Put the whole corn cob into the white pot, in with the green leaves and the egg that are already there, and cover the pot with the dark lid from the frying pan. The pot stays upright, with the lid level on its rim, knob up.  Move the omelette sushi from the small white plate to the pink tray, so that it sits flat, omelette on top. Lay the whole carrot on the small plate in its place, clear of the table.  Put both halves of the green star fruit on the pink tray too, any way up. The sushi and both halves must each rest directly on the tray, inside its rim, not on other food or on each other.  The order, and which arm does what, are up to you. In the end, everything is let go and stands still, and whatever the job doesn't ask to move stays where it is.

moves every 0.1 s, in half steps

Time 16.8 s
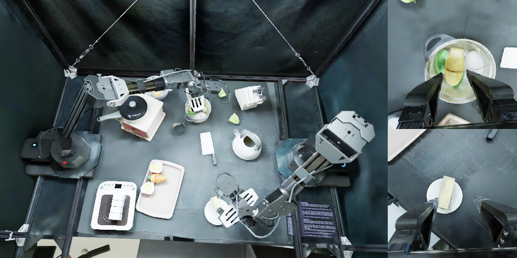C566 R538738284474591534580501560062 L514748392519598504524499403041

R466512434499544488500 L503404497502502493500
R478522456498528492500 L530418490505504486505
R487524474499518496500 L555436480506508482505
R493512487500508500500 L592464464507520465515
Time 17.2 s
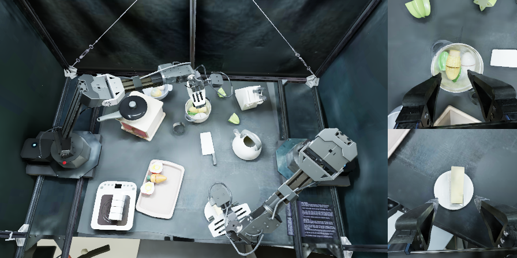C566 R535742278485592537589496546062 L516738392523597505523500403045

R496500493 L622482445507532449512
R495490495 L637492438505536439512
R495488497 L628506438503536439506
R497490497 L607526449499526455500
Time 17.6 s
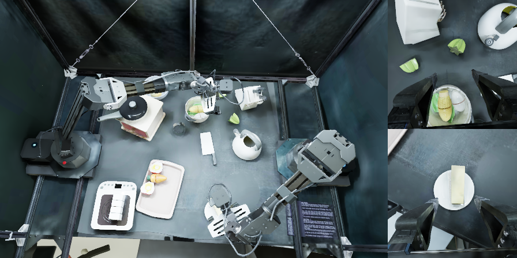C566 R535743277486592537589496545062 L541733383558581500500501400062

R497490497 L589542460496516470500
R497488497 L561546472495510483500
R497490497 L544536480496506486500
R497490497 L528522487498502492500
